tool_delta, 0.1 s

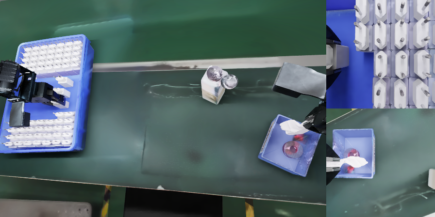R 243 511 102, -1 100 0, 46 0 89, 9. L -534 652 248, 0 100 0, -100 0 -1, 36. Camera 715, -19 94 29, 98 19 0

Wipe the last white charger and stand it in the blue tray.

R500500500500500500491 L500500500500500500464
